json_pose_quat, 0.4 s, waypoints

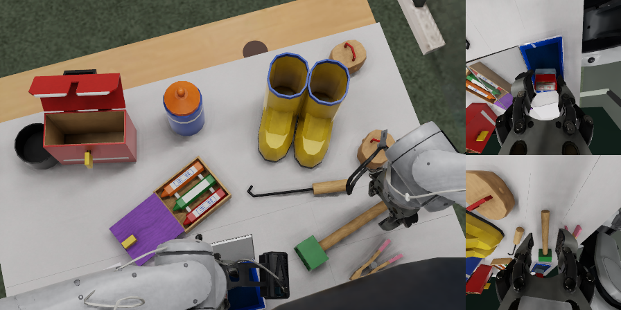R 302 -259 59, 0 0 -100, -96 -29 0, 46. L 241 45 55, -3 -17 -99, -97 24 -1, 42. Camera 193 38 1048, 26 -7 -96, -28 -96 0
{"right": {"position": [0.302, -0.259, 0.059], "rotation": [0.001, 0.804, -0.595, -0.002], "gripper": 0.046}, "left": {"position": [0.241, 0.045, 0.055], "rotation": [0.064, 0.616, -0.783, 0.057], "gripper": 0.042}}

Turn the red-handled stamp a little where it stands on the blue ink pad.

{"left": {"position": [0.239, 0.044, 0.051], "rotation": [0.065, 0.626, -0.775, 0.057], "gripper": 0.062}}
